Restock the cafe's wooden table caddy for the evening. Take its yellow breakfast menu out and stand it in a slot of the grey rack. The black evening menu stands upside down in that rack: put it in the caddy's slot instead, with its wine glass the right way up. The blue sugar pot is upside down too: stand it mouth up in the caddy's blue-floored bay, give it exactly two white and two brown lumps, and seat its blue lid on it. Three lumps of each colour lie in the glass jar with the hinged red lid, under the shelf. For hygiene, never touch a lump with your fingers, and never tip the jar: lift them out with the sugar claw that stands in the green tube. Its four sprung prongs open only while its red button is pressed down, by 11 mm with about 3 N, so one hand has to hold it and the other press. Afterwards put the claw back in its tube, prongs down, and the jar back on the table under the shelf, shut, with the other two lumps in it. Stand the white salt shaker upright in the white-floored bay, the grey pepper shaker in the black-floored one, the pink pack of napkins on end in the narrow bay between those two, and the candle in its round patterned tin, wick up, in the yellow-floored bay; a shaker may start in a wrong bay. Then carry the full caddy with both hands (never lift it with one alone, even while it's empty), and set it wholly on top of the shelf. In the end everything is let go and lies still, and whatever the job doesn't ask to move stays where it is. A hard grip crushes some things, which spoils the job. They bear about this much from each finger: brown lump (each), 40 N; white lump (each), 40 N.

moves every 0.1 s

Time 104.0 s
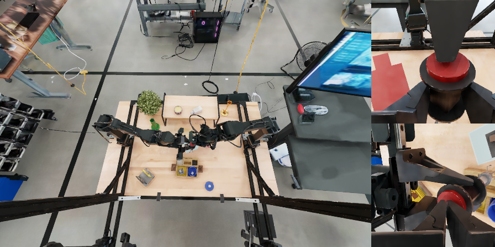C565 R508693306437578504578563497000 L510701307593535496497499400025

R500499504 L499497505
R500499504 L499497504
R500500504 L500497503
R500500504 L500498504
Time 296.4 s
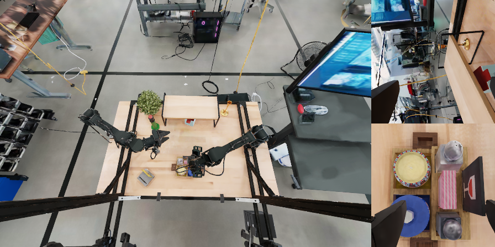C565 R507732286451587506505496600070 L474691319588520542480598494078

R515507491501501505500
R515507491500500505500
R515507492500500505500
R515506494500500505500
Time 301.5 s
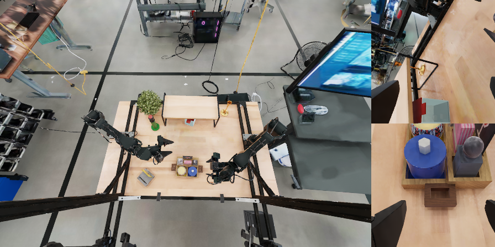C565 R532741280429571505506499600070 L478708306590535525481584450078

L501532477477500503500
L500533478477499504500
L498533479477498505500
L496533480477497506500
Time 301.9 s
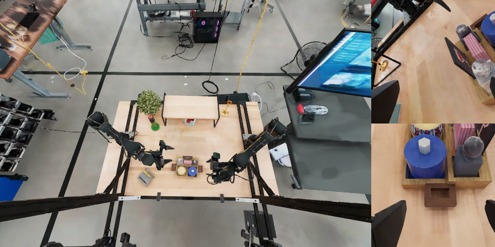C565 R532741280429571505506499600070 L478722297587547513479560423078

L495533481477496507500
L494532481478495507500
L493531483479495507500
L492529484480494508500
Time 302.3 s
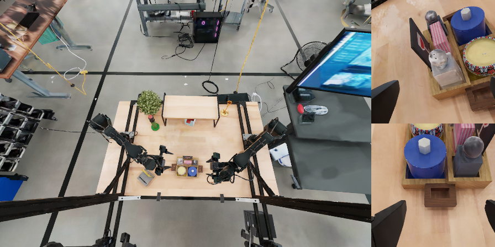C565 R532741280429571505506499600070 L475735290582558504481533407078

L491528485481494508500
L491525487484494508500
L491524489486494507500
L492520490487494506500
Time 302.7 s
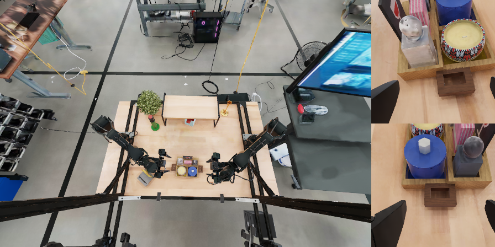C565 R532741280429571505506499600070 L472743286576565498487513402078

L492517492489495506500
L493513494492496505500
L495511496495497504500
L496507498497498503500
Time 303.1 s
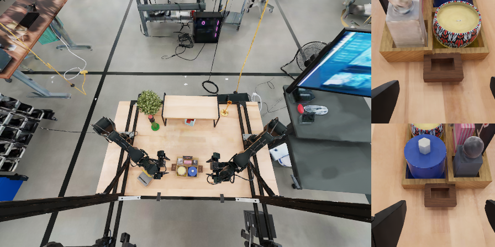C565 R532741280429571505506499600070 L469749284572570495493500400078

L498503500
hold
hold
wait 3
R500505499 L503502499500500500491
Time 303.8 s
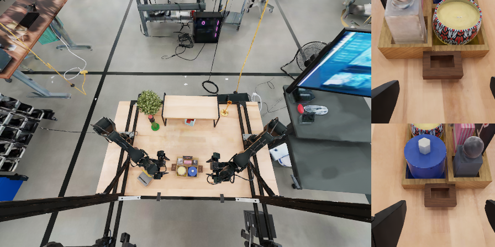C565 R532741280429571505506499600070 L469749284571570495494499400078

R499510500499500501500 L505504500500500500491
R500514500 L506505499500500500494
R500514501 L507505499
R499514500 L507505499
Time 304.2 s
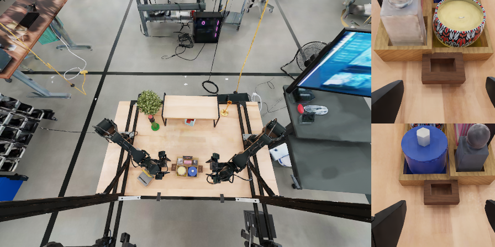C565 R532746280429570504506500600070 L471751284571570495494499400071

R498514500 L507505499
R496513500 L506506500
R494512500 L506506500
R492512501 L506506499
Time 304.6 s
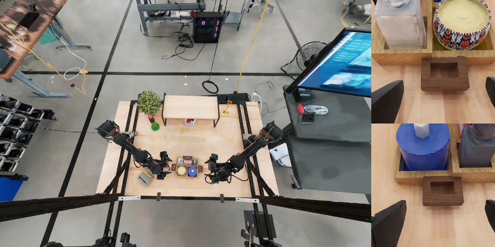C565 R531750280429570504507501600070 L473753284571570495494499400071

R492511501 L506506499
R495506500 L504504499
R495505500 L504503500
R493505500 L504504500
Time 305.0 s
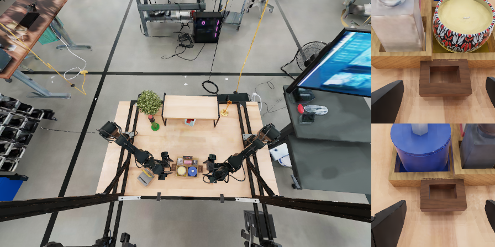C565 R528754280429570505507500600070 L475755283571570495494499400071

R493506500 L504504500
R494506500 L503503499
R495505500 L503502499
R495504500 L503503500
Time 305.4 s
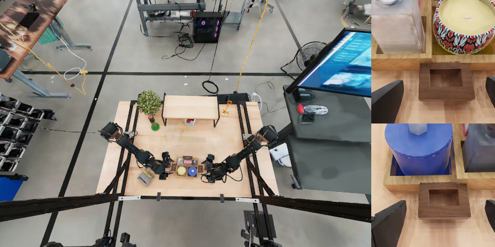C565 R526756280429570505507500600070 L476756283571570495494499400071

R496503500 L503502499
R496504500 L502502500
R496503499 L502502499
R496504501 L502502499
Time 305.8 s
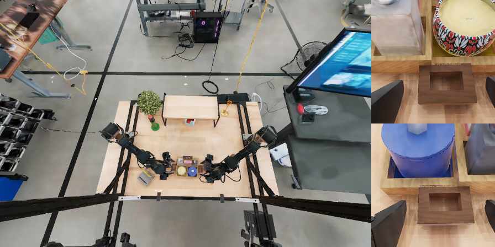C565 R524758280429570505507500600070 L477757283571570495494499400071

R497503500 L502502500
R498501500500500501467 L502501499500500500465
R500500500500500501467 L501501500500500500465
R501501500500500500478 L500500500500500500476
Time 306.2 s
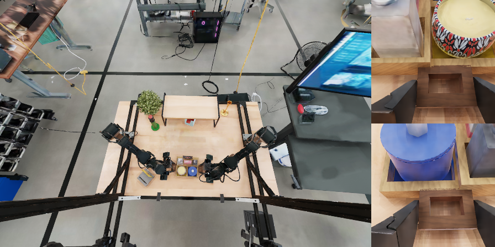C565 R523758280428570504507501600046 L478757283571570495494498400046

R501501500500500499492 L499501500500500500491
R500500500500500500491 L499501500500500500491
R500500500501500500491 L500500500500500500491
hold
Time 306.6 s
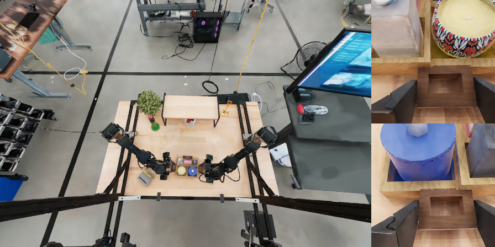C565 R523758280428570504507501600046 L478757283571570495494499400046

hold
R500497500 L500497500
R501494500 L500493500
R501491500 L500491500
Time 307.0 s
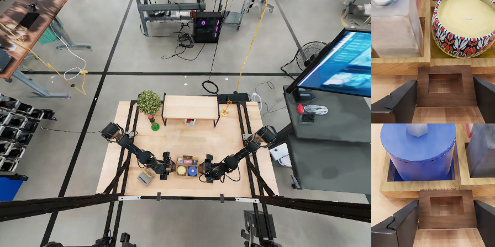C565 R523757280428570505507500600046 L478756283571570495494499400046

R500490500 L500490499
R500494499 L500494500
L500498499
hold
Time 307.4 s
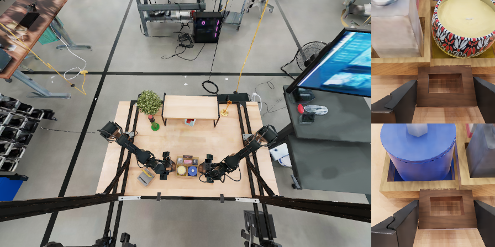C565 R523755280429570505507500600046 L478754283571570495494499400046

hold
R500496505 L500496505
R501494509 L501493509
R501492512 L501492512
R501492512 L501491512
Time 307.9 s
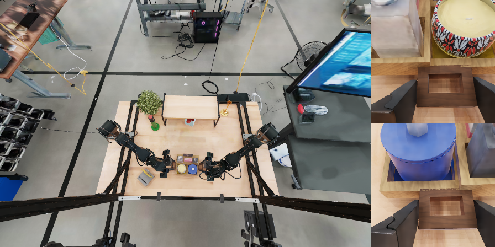C565 R524752283428570505507500600046 L478752287571570495494499400046

R501491512 L500491512
R501493512 L500491511
R501492512 L501492511
R501492512 L501492511
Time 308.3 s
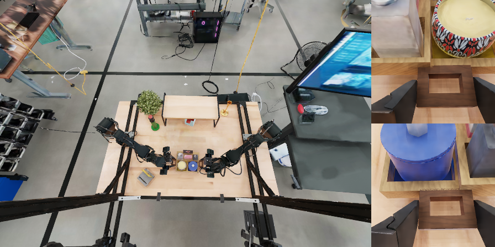C565 R524749288429570505507501600046 L478749291571570495494499400046

R501492512500499500490 L501491512
R501492512 L500492512501499500490
R501492512 L500492512
R501492512 L501491511
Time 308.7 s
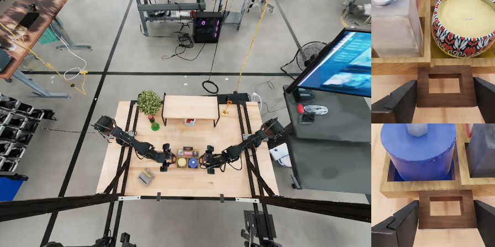C565 R524746292429570504506500600046 L479746295571570496495499400046

R501492512 L501491512
R501492513 L501491512
R501491512 L501491512
R501492512 L501491512
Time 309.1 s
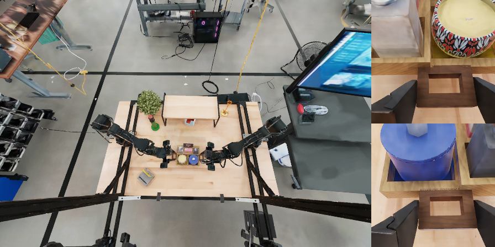C565 R525743298429570504506500600046 L479742300571571496495499400046

R501492512 L501491512
R501492512501499500490 L501491512
R502492512 L501491512
R501491512 L501491511
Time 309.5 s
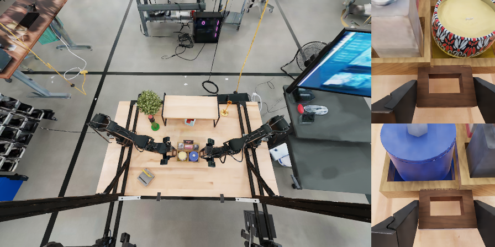C565 R525740302429570504506500600046 L479739305571571496495499400046

R501491512 L501490511
R501491512 L501491511
R500490512 L501491511
R501492511 L501491512
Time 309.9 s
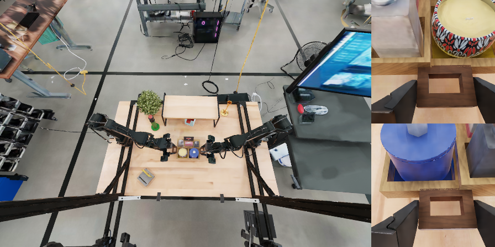C565 R525736307429570504506500600046 L480736310571571496495499400046

R501491511 L501490511
R501492512 L500491512501499500490
R500491513 L501490511
R501492512 L501491511
